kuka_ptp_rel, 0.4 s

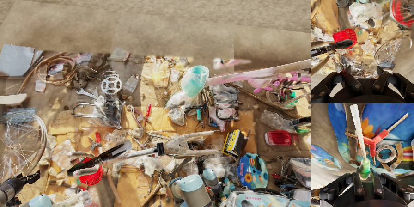R joints 10 -86 161 -183 -128 -317, 21 -588 52, -55 -34 -76, 71 -67 -22, 37. L joints 108 -107 80 -88 -101 18, 381 513 568, 45 -3 -89, 3 100 -2, 87. Camera 235 -127 1615, 37 -7 -93, -19 -98 0

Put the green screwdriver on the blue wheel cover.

R: PTP_REL {A1 -0.74, A2 2.04, A3 0.49, A4 -3.07, A5 0.23, A6 -0.89}
R: GRIP(0.4)
